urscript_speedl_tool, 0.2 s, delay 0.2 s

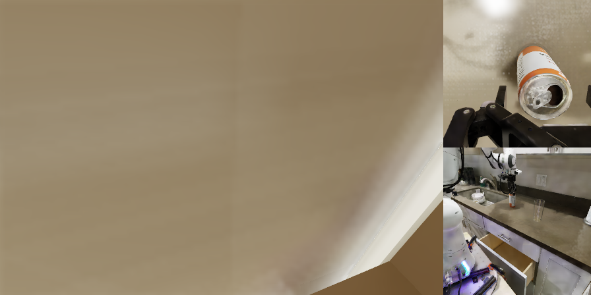R 82 870 1256, 1 100 0, 12 0 99, 87. Camera 997, 0 58 82, 100 0 0

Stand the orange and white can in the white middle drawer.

speedl(in_tool([0.001, 0.001, 0.001, 0.00, 0.00, 0.00]), a=5)
rq_move(1)
